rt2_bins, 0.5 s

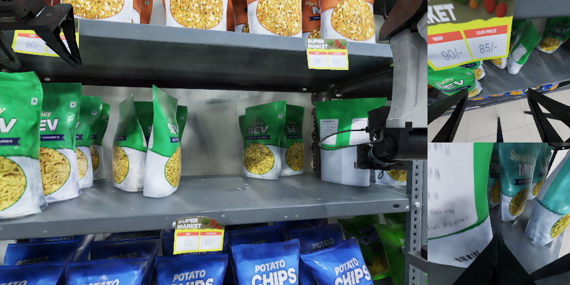R 360 -510 83, 72 -65 -22, -67 -74 1, 0. L 199 278 277, 83 -15 -54, -18 -98 0, 97. Camera -150 64 156, 99 -16 -3, -16 -99 0

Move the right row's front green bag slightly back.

0 132 135 128 128 129 149 255 128 128 128 128 128 128 0
